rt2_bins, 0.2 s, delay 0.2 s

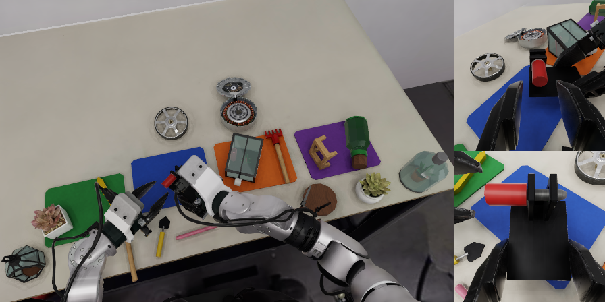R 351 84 53, 64 55 -54, 65 -76 0, 56. L 337 146 98, 66 -72 -20, -75 -63 -18, 31. Camera 68 60 712, 47 -10 -88, -20 -98 0

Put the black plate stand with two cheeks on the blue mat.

0 128 128 128 128 128 128 209 127 131 127 139 126 120 157
